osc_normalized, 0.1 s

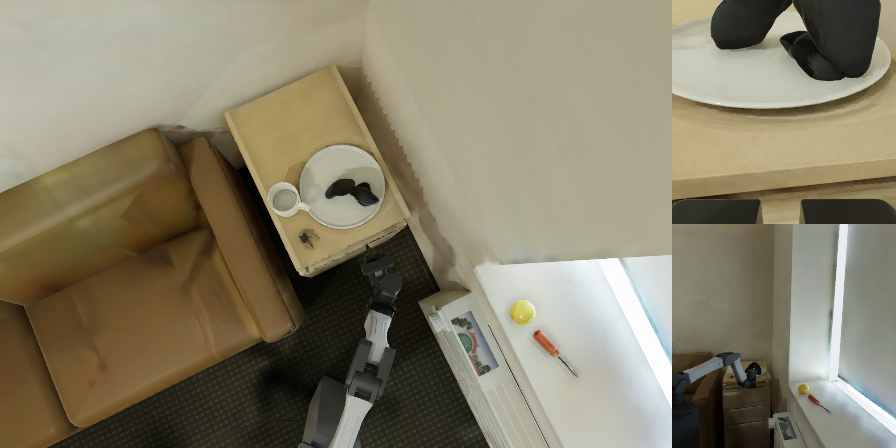R 606 147 -51, 69 65 -31, 69 -72 2, 0. Camera 465 198 1503, 11 5 -99, 42 -91 0

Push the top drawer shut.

[0.005, 0.005, -0.004, 0.005, 0.001, 0.003, 1.00]
